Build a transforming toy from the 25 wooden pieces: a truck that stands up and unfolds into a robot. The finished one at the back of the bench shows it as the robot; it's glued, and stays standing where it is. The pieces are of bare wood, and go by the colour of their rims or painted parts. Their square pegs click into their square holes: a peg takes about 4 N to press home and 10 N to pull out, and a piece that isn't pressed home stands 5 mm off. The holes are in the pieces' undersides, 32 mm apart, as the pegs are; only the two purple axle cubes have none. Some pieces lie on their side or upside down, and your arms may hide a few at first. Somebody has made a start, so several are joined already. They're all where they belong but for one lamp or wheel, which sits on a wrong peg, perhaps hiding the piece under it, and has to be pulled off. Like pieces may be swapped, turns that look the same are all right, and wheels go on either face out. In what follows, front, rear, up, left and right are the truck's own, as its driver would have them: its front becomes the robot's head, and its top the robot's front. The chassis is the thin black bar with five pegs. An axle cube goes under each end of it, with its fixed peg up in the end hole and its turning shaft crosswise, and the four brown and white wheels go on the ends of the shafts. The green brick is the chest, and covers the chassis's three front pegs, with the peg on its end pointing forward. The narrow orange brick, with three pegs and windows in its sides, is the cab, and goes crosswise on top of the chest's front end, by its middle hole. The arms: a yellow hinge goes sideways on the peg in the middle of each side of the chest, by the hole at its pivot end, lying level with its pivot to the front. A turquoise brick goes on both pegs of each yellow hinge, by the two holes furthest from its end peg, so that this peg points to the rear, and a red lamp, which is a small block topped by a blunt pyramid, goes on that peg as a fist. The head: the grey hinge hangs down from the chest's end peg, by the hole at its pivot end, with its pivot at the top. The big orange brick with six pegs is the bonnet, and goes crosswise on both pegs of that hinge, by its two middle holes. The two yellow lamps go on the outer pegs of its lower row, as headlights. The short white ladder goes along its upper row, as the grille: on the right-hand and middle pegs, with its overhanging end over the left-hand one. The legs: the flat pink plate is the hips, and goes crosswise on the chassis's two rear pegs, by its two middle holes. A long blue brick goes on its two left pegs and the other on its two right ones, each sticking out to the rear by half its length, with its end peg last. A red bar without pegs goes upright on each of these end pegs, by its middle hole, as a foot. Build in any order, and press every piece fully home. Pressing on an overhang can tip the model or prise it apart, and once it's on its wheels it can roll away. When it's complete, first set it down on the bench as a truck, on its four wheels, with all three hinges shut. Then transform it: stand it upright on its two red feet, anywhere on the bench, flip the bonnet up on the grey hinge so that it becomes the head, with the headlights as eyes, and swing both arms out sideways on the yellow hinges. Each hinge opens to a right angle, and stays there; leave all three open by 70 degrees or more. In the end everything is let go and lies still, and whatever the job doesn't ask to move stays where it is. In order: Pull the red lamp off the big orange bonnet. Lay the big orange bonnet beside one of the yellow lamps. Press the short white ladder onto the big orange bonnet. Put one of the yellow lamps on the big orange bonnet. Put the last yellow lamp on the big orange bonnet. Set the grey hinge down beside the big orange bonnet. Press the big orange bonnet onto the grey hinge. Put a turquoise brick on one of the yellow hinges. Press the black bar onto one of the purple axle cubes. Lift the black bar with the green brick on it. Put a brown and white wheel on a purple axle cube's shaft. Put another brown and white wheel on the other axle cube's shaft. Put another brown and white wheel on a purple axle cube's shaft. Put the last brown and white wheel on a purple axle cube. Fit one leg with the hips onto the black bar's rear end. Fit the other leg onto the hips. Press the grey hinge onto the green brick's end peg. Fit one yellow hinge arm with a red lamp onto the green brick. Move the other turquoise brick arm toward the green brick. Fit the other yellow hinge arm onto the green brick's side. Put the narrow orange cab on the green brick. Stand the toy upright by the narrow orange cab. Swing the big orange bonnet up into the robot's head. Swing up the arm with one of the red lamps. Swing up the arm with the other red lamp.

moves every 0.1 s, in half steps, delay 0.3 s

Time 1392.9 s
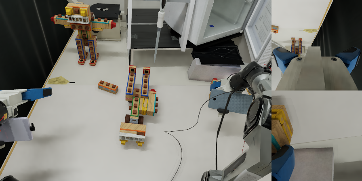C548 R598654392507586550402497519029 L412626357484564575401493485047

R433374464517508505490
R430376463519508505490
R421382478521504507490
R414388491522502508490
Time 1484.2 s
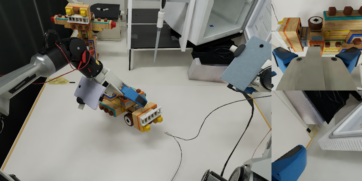C548 R606614370524563574553428545073 L503639361552586505434536566029

R580446465515528478500 L510408515507474477490
R577446465515526478500 L511406514507474477490
R574442465516524475500 L514406514506474475490
R574436465516524472500 L515406516505474473490
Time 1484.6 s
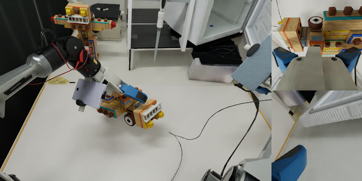C548 R619609366540556573552421533073 L502637361553585506427541555029

R566438468515522473500 L515406516506476472490
R564432468516520472500 L521404514504474469490
R564424468518520468500 L524402511502472468490
R552430472515516470500 L524404511504474469490
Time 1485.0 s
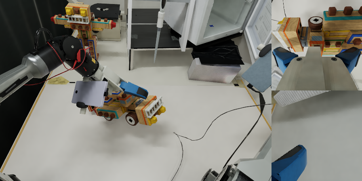C548 R631602361555546570545413521073 L501634360554584508423546543029

R546420474517514466500 L529402508501476466490
R543410474519512462500 L534400504499476463490
R531422478517510466500 L532404505501478466490
R522412483517506464500 L539398505500478462490
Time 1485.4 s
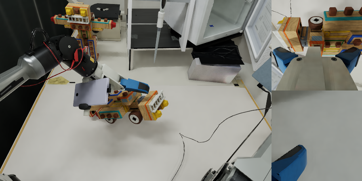C548 R641594357567532567535407510073 L502631360558581510421553531029

R516402485519502460500 L545394503498476458490
R501392492521498453500 L554388501494476454490
R486386496522492450500 L561382500493474449490
R461398512519482452500 L567378501494476447490
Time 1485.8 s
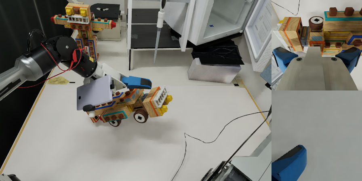C548 R646585355574515565519402501073 L505629359563577510423561518029

R441410529515474455500 L568374502495476445490
R425434544512468463500 L566376509496476447490
R419452549509466470500 L561376516499476447490
R431468542508470478500 L548380519504478453490
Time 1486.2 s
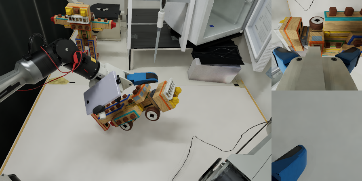C548 R646571356572491569496400492073 L513624357573568511432573504029

R431484542505470483500 L538382529508476455490
R429496546503470488500 L533382535511474456490
R431506549500470490500 L528382539512472457490
R430516550498470494500 L521384542515470460490
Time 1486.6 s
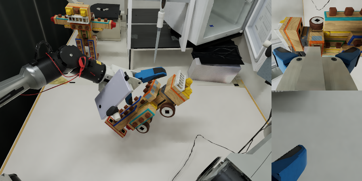C548 R636565363558479579483402486073 L520621357580558513442581494029

R425520554498468497500 L513386546517468464490
R422524553498466497500 L504388550520468464490
R447514536499476498500 L498390542519474470490
R446518532497476500500 L489392544522472473490
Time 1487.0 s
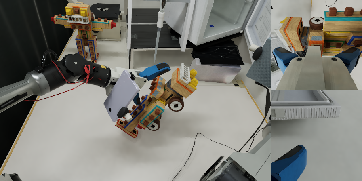C548 R624566372542476587481403482073 L526619360584549522453587487029

R439522535497476502500 L483394546524470476490
R427530542497470502500 L478394553526466475490
R446520532498478501500 L478394550524472476490
R445520528498478501500 L471396553527470479490
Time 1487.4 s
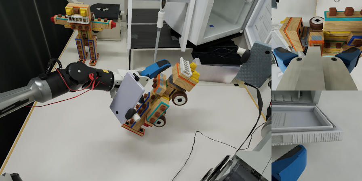C548 R615570378529477593484403481073 L528618363584543532460590484029

R437524529497476502500 L464396554530468479490
R425530534495472504500 L460394557532466480490
R442522523497478502500 L462396552532472482490
R441522519497478502500 L456392555532470482490
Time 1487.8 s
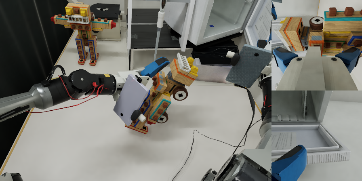C548 R607574383518479596488403481073 L527618366583540540464592482029

R432524520497476502500 L451388554534468481490
R422530523495472504500 L448386554535466480490
R441520516497478502500 L453386550532472482490
R440520511497478502500 L450382550534472481490
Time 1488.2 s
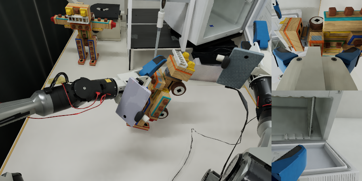C548 R596579388505482598493402483073 L525618369578535551468593484029

R429524510495474504500 L447376549535470480490
R417530511495470507500 L446370548535466477490
R438520508497478505500 L449372542535472480490
R437520504497478505500 L448368544535470477490
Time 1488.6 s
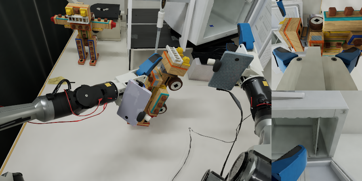C548 R586584391492485599497401485073 L523617373574531560472595485029

R457512501498486501500 L454368539532476480490
R444518500497480502500 L453366540535474477490
R460512501498486501500 L459366535534478478490
R472506499498490501500 L462364530532482480490
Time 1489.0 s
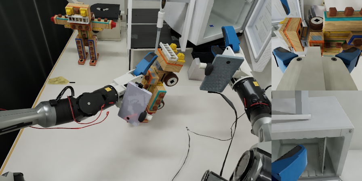C548 R576588393481487597501401487073 L519618375568528567475596486029

R462510500498486504500 L459362532534478478490
R469508499500488503500 L462364530534482481490
R476504499500492503500 L462362530532482480490
R489500499 L464362526531486481490
